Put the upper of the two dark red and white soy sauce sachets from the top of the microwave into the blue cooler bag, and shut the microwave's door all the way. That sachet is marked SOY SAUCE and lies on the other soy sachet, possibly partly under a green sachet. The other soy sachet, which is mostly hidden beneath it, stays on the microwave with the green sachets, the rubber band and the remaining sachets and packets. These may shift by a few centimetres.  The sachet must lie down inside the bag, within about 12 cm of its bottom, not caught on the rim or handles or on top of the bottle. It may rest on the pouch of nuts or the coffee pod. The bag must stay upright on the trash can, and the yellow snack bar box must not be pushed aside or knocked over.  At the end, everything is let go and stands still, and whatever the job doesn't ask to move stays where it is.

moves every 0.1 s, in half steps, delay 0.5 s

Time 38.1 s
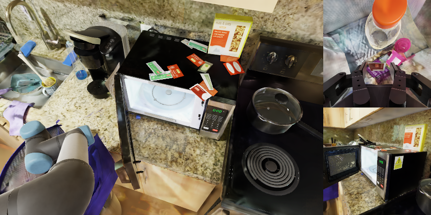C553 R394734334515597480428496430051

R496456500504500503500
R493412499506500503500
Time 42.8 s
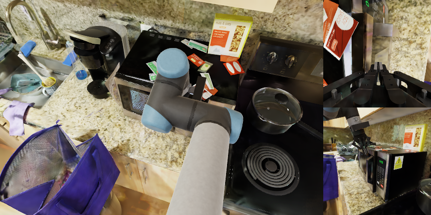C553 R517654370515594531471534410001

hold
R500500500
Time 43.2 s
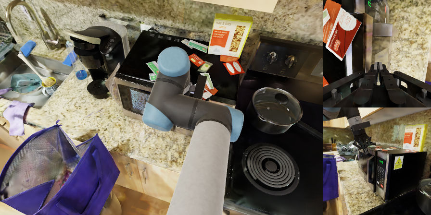C553 R518653371515594531472534410001

R505500504
R503502505
R503502505
R504502507
R504500507
R504500507
R502500508
R502500508
R502500508
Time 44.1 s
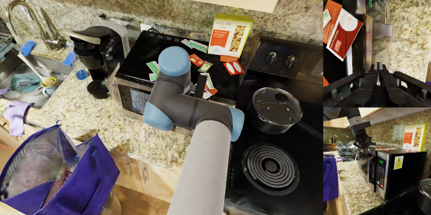C553 R518653371515594531472534410001

R502500508
R502500508
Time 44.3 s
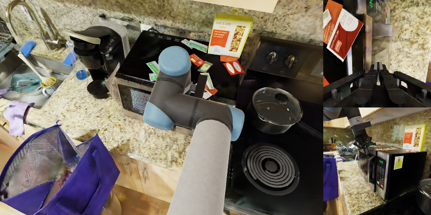C553 R518653372515594531472534410001

R501502506
R501502506
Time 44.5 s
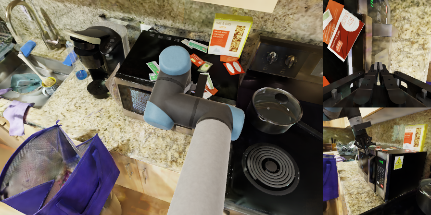C553 R518653372515594531472534410001

R502502508
R501500506
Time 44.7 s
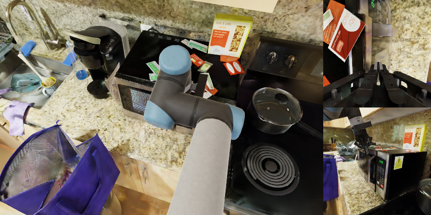C553 R518653373515594531472534410001

R502500508
R502500508
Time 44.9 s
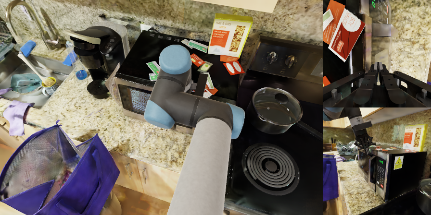C553 R519653373515594531472534410001

R500500500
hold
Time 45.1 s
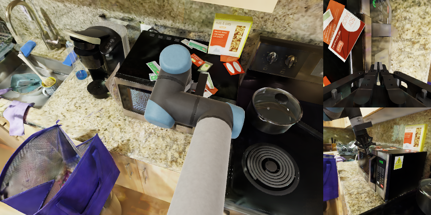C553 R519653373515594531472534410001

R499500498
R500500496
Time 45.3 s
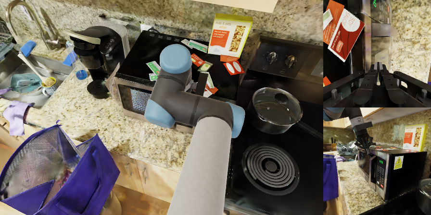C553 R519653374515594531472534410001

R500498496
R500498496
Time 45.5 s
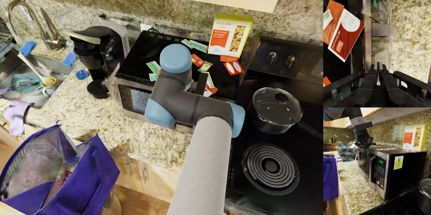C553 R519653374515594530472533410001

R500498496
R498498496
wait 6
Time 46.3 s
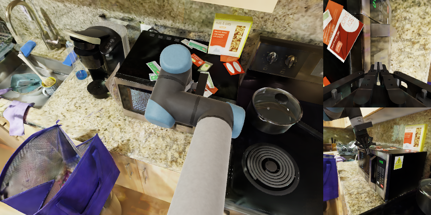C553 R519653373515594531472534410001

hold
R495492487
R491484471
R482466446500500500525
R476452422500500500525
R470438407500500500540
R468430399498500501540
R472436410498500501540
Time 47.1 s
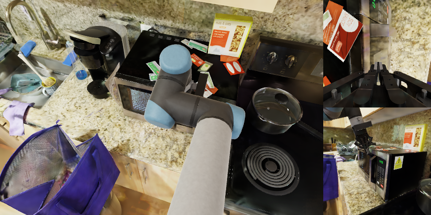C553 R518652371515594531472534410001

R477446424498500501540
R485464447500500500540
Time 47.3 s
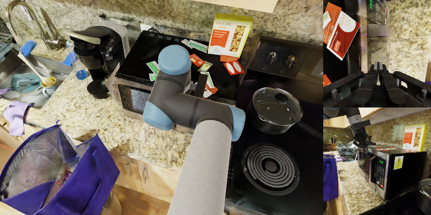C553 R517650367515594531472534410005

R491478466500500500540
R497490481500500500540
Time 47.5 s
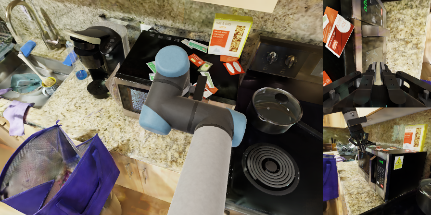C553 R515645362515594531472534410028

R500496491500500500530
R500500496498500501517
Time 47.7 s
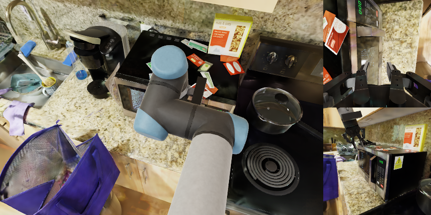C553 R514642358515594531472534410041

R501500497498500501508
hold
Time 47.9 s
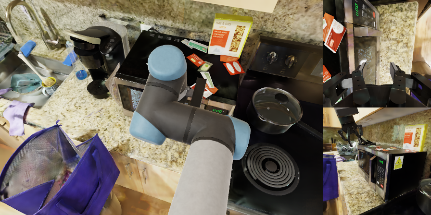C553 R513640355515594531472534410055

hold
hold
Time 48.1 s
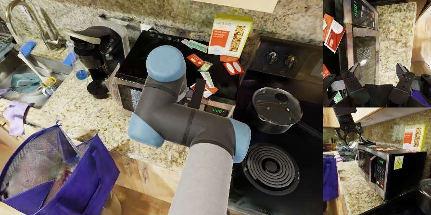C553 R512640354515594531472534410080

hold
hold
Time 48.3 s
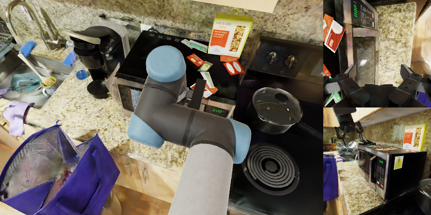C553 R512640353515594531471534410085

hold
hold
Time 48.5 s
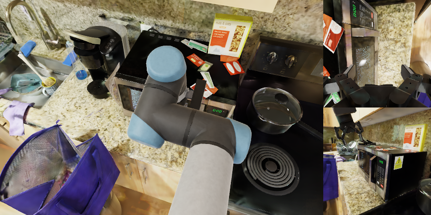C553 R512640353515594530471533410085

hold
hold
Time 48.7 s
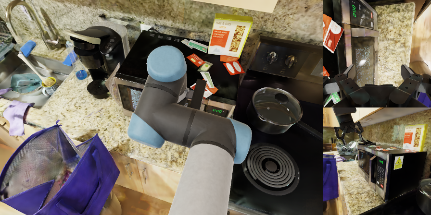C553 R512640353514594530471533410085

hold
hold
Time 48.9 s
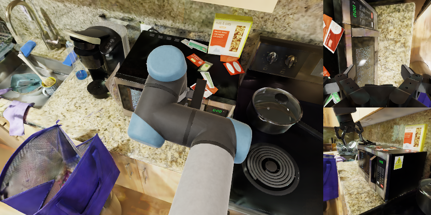C553 R512639353515594530471533410085

hold
hold
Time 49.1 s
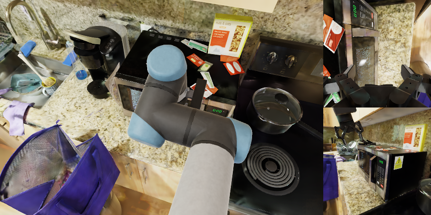C553 R512639353515594530471533410085

hold
hold
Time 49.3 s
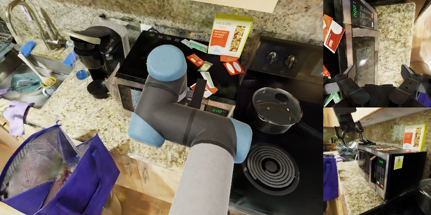C553 R513639353515594530471533410085

hold
hold
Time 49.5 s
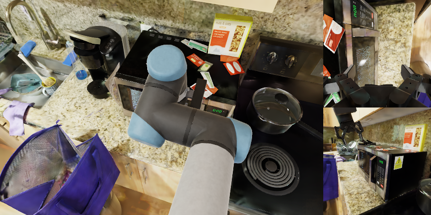C553 R513639353515594530471533410085

hold
hold
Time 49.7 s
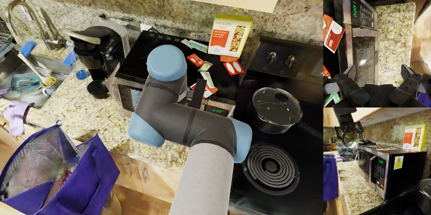C553 R513639353515594530471533410085

hold
